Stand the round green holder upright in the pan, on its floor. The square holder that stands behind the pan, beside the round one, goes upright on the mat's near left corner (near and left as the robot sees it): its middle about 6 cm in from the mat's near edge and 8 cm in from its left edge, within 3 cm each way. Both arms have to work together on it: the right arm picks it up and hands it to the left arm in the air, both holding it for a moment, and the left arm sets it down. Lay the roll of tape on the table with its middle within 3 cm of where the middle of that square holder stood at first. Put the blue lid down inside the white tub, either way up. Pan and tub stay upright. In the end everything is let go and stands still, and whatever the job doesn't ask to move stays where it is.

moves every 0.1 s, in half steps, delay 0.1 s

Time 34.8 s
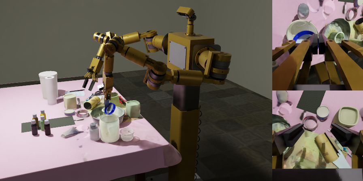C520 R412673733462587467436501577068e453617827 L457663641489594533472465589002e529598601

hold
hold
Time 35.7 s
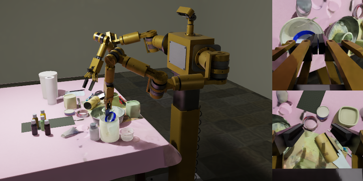C520 R412673733462587467436501577068e453617827 L457679642488594533474465590002e531610597

L504572499
L503570497
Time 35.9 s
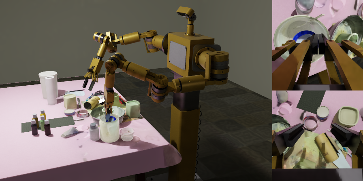C520 R412673733462587467436501577068e453617827 L457688642488594533474465590002e532616596

L503566499
L504546499
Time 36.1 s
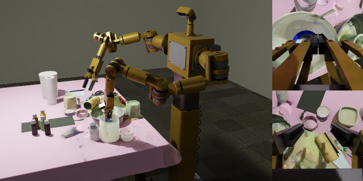C520 R412673733462587467436501577068e453617827 L457693642488593534474465590002e532619596

L504530499
L501516498499500502514
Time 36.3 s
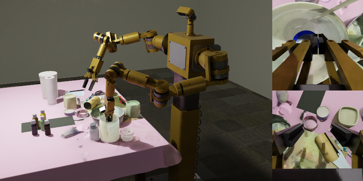C520 R412673733462587467436501577068e453617827 L458698642489594534474465590002e533621596

L501508498499500502511
L503504499500500500508
